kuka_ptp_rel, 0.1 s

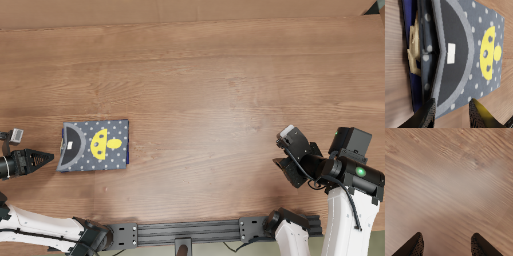R joints -28 55 46 -70 -29 -62, 187 -262 150, 40 29 -87, 59 -81 -1, 39. L joints 56 116 76 -81 39 61, 231 407 83, 33 -68 -66, -1 -70 72, 31. Camera 68 -11 828, 30 -2 -95, -5 -100 0

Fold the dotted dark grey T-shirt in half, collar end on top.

R: GRIP(39.7)
L: GRIP(33.2)
